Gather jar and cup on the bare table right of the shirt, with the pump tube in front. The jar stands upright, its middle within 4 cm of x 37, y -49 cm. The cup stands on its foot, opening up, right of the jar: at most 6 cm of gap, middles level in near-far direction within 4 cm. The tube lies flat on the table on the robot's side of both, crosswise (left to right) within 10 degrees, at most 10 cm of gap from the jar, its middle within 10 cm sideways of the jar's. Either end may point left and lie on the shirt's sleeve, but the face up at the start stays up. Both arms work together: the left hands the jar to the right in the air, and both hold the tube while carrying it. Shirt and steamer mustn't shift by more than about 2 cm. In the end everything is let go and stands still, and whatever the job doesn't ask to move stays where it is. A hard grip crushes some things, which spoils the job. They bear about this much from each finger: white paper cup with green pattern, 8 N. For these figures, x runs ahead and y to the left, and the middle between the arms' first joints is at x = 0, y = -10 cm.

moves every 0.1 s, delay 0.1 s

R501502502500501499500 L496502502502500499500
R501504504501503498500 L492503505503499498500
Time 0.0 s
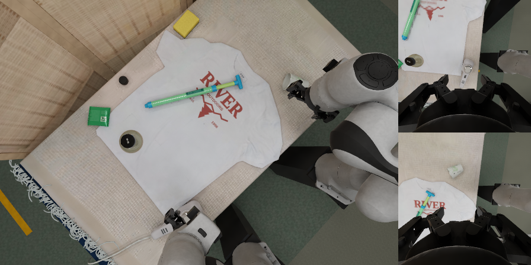C587 R579688280504600498575496434085e663600202 L493686192502600500573499431085e576600111

R503510511502506494500 L480508512508498494500
R504516518503510491500 L469513519513497491500
R506523525505514487500 L456519526518496487500
R505528531506517485500 L448523531520496485500
R504530533506518483500 L443525534521496484500
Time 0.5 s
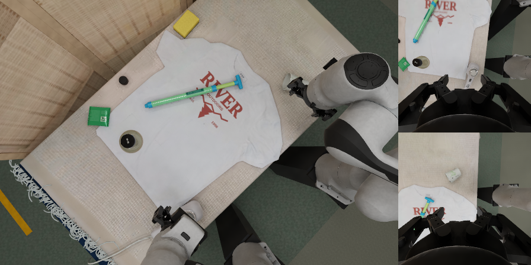C587 R582692285513599502567493426085e658598205 L483689197510598518576504435085e567597116

R503531535506519483500 L440526537521496484500
R502531535505519483500 L439527539521496484500
R502531535505519483500 L438527539520496485500
R502531536505519483500 L436527539520496486500
R502532535506519483500 L437527538520497485500
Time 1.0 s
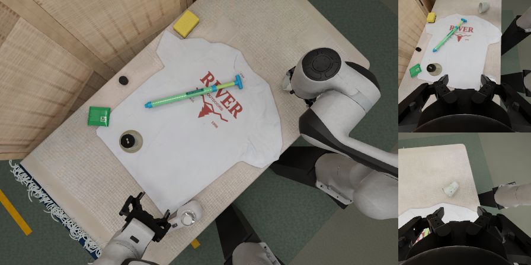C587 R585702295532595504546488412085e642594216 L463697209526585547582507443085e544594132

R502532535505519483500 L438526538521498485500
R503531533505519482500 L436526537521498485500
R504530533505519482500 L435527536521498486500
R504530533505520481500 L434528535521497486500
R503531531505520481500 L437530533522497486500
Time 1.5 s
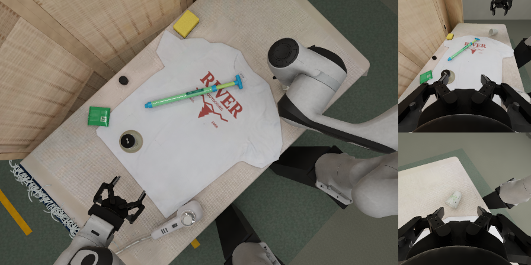C587 R587712307550587502523489403085e628594234 L442704222536562570587506451085e520602153

R503532529505520481500 L440531533523498485500
R502533525505519482500 L450534532523498486500
R501533521505518483500 L459537531523498486500
R501532516504517484500 L472539528521498487500
R501530513504516485500 L481539525520498488500
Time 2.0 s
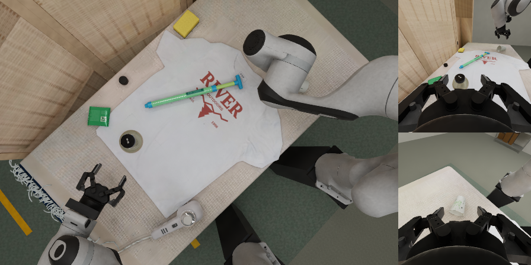C587 R588723314565576494500493400085e616600252 L426715232539535585590502457085e497621163

R501527510504514486500 L489535521518498490500
R500524508504512487500 L493531517516498492500
R500520505503509488500 L496525513514499494500
R499516504503507489500 L497519510512499495500
R500511504503505491500 L496512507510499496500
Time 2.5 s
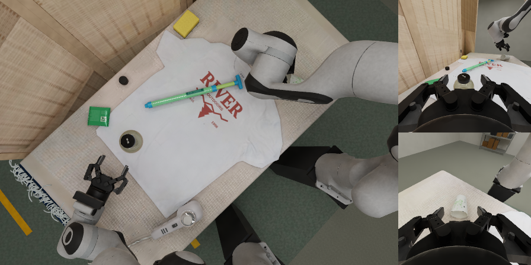C587 R588732315572568487485497401085e609608262 L425728238539516590592499460085e487635165

R500508504502504493500 L496507505508499497500
R501504503502503495500 L496502503506500498500
R501502503502502495500 L496500502505500499500
R502500502501502496500 L496498501504500500500
R502500501501501496500 L497498501504500500500
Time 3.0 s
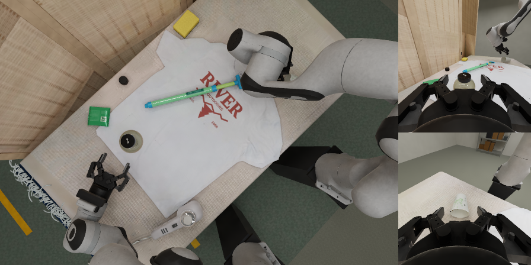C587 R588734316573567486482498402085e606610265 L425730239539512591592499460085e484640164

R502500501501501496500 L497498500504500500500
R502501501501501496500 L498499500504499499500
R501501501501501497500 L498500500503499499500
R500502502
hold
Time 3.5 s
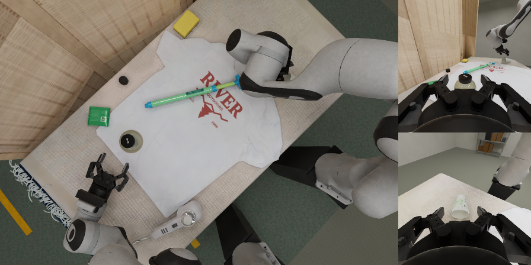C587 R588734316575565485481500402085e605611265 L424730239539509592592499461085e483641164

hold
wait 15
R503504499 L502503503
R505508499500501500500 L504506506
R509518499500503500500 L507512512
R513527499500504500500 L510518517
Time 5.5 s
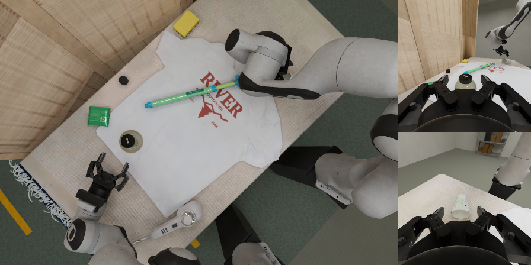C587 R589734316575564485480500402085e604612266 L425730240539508592592499461085e483642164

R516536498500504500500 L512522522
R516542498500503501500 L512524526
R515543498 L511522527
R514541499 L510519526
R513536499 L507515524
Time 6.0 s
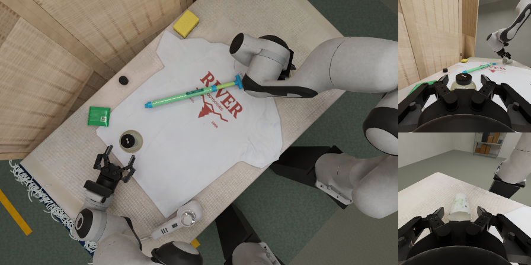C587 R595745315576563482478499403085e603615270 L430736248540507591592498460085e483644167

R511532499 L505512521
R509527500 L503510518
R508524500 L502509515
R506520501 L500509512
R504517501 L499508509
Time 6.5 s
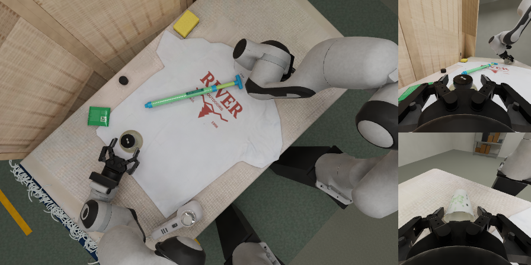C587 R598752314576562482477499403085e602618272 L432737254540507591592498460085e484645170

R503514501 L498508506
R502512501 L497507505
R501511501 L497507505
R501511501 L497507505
R501511501 L498506504
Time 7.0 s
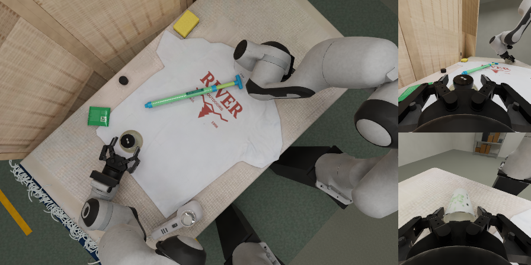C587 R598753314576563482477500403085e602618273 L432738255539508592592498461085e484645170

R502509501 L498504503
R501506501 L499502502
R500503501
hold
hold
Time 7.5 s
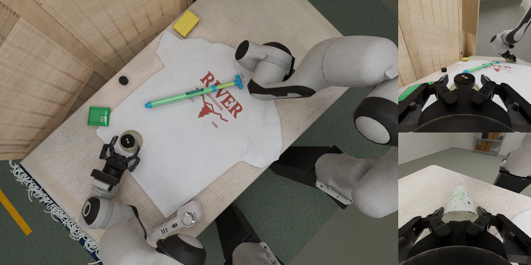C587 R599755315575564482477500403085e602619274 L432739256539509592592499461085e484646171

hold
hold
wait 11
R501499499500500500482 L500500499500500500460
R501499499500500500482 L500500499500500500460
R501499499500500500485 L500500500500500500460
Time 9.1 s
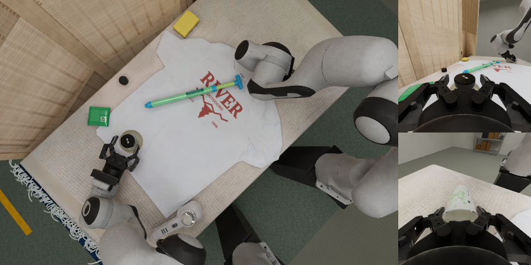C587 R598755315575564482477500403073e602619274 L432739256539509592592499461071e484646171

R501499499500500500494 L500500500500500500464
L500500500500500500474
L500500499500500500482
L500500499500500500483
L500500499500500500483
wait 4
R501495499500500503500 L500496499
R501490499501500505500 L500491499
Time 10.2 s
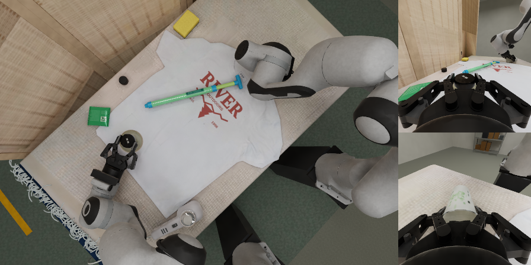C587 R599755315575564482477500403067e604617272 L432739256539509592592499461053e484646171

R500478500503500513500 L500479500
R499468500504500520500 L501467500
R499458498505500525500 L504455500
R500451496504500528500 L508447500
R500454494504499526500 L512448501
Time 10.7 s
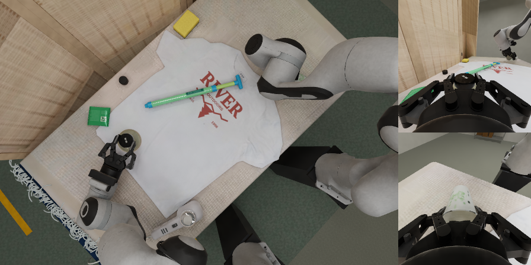C587 R598745317561578486476502403067e612608264 L431733256538508592592501461053e486642170

R500459493504499524500 L516453501
R499472492502498518500 L517464501
R498482492501498514500 L517473501
R497493494500498510500 L514481500
R496499496499498507500 L512486500
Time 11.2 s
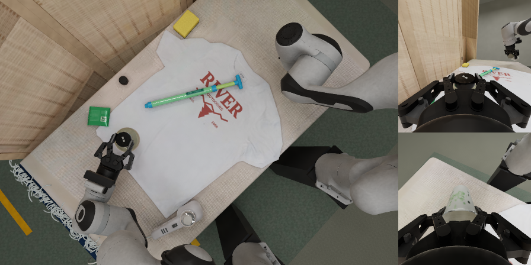C587 R599733315545589491476502403067e623598250 L433723257538508592593501462053e489634169

R496502498498499505500 L510488500
R495503499498499504500 L508489500
R495503500498499504500 L508488501
R495503501498499504500 L507488501
R496502501498499503500 L506489501
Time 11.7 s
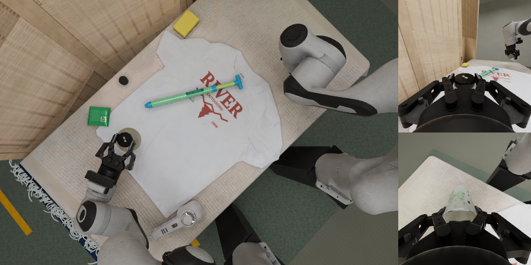C587 R598733315543590491476501403067e624597248 L434722257538508592592500462053e490633168

R498502501 L504492500
R498501501 L503496500
hold
L500502499
L499503500
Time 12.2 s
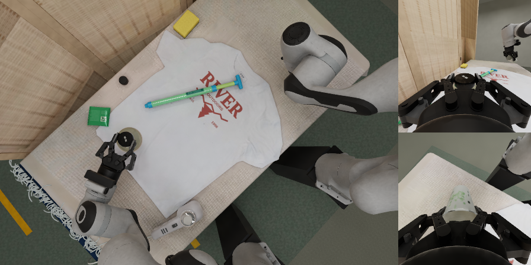C587 R598733315541591490477500403067e624597248 L436719257539509592592499461053e492630168

L499502500
L498501501
L498501501
L498501501
L498501501
L498501501
L498501501
L498501501
L498501501
L498501501
L498501501
L498501501
hold
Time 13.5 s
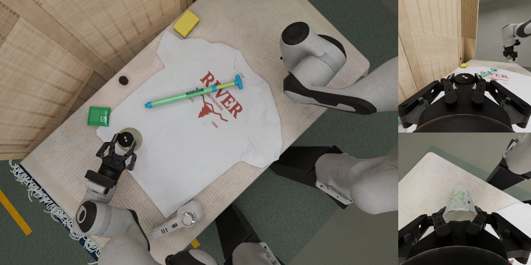C587 R598734315541591490477500403067e624597249 L436720257539509592592499461053e491630168

hold
hold
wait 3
R502498501501500502500 L506499501
R503497503501500504500 L511499502
R505492508503500509500 L527499507
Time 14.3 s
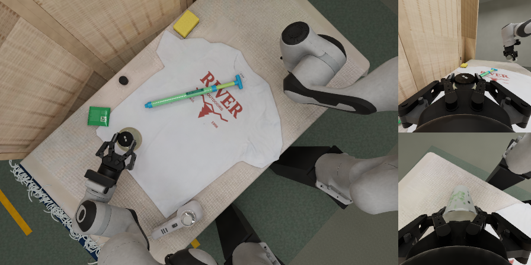C587 R598734315541591490476500403067e625597248 L436720257539509592592499461053e492630169

R506488513504499515500 L542499510
R510485518506499520500 L560498514
R515483519507499524500 L572496517
R518487520508498525500 L578493518499497501490
R518491520508498526500 L580491516499497502490
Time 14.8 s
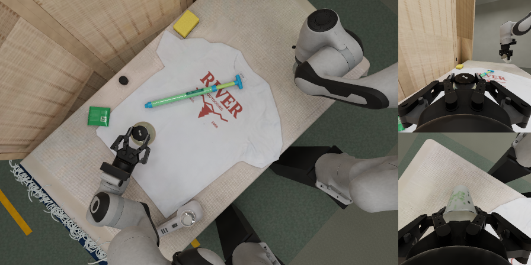C587 R599731324519598493475498403067e629596246 L453722265542507591591499458053e496626170

R518496520508498525500 L580491514499497502490
R516499521509498525500 L579491511499496502490
R515502521509498525500 L577492510499496502490
R515504521509498524500 L577493510498496502490
R513511518509498523500 L576494509498497502490
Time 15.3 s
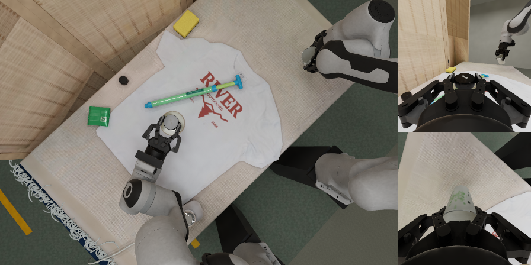C587 R604730334483599501475497403067e633595246 L481721274542507591591499458053e507618173

R511518516509498522500 L576494509498497502490
R509525512509498521500 L573494509498497502490
R507530509508498520500 L570494508498497502490
R505530508507498517500 L564495506498497502490
R503529507505498514500 L558495504499497502490
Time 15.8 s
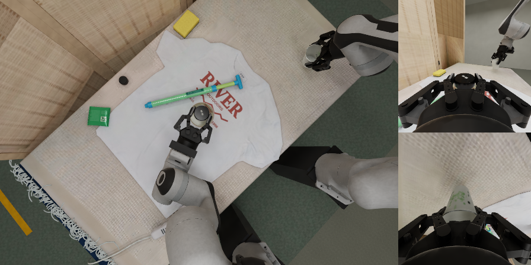C587 R607737337455589511475499403067e633597252 L508720282541507591591498459053e516613175

R500524506504498509500 L549496502499497502490
R499521505502498505500 L542497500499498503490
R497516504501498503500 L533497498498498503490
R496513503501498502500 L526497497498498503490
R497509502 L519497496498498503490
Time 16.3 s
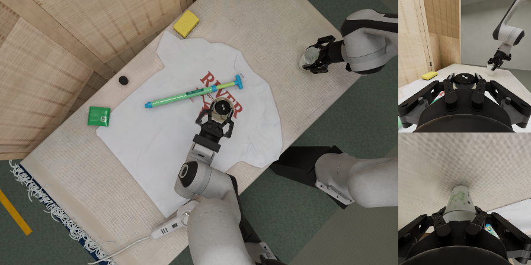C587 R608745339449585512475499403067e632601261 L524719286541507591591498459053e522611177

R498507501 L514497494499498503490
R498504500 L508497493499498502490
R499502500 L505498492499497502490
R499502499 L503498491499497502490
R499502499 L504498491499498502490
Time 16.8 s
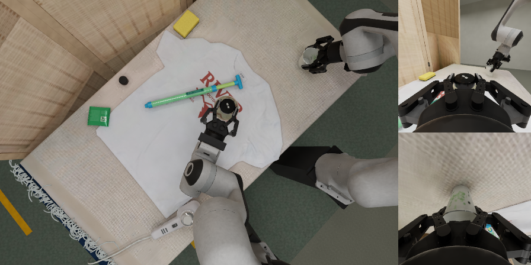C587 R608746339449585513475500403067e631602263 L526719287541507591591498460053e523610177

R499502499 L504498491499498502490
R499502499 L504497492499498502490
R499502499 L504497492
R499502499 L503497494
R499502499 L502498497
